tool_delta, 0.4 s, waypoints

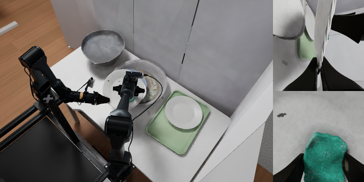R -47 998 655, -8 92 38, 99 10 -4, 56. L -159 1011 613, 96 27 3, 27 -94 -21, 5. Camera 1198, 0 83 55, 100 0 0

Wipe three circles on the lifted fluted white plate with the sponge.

R550480496500502500485 L499503500499499500495
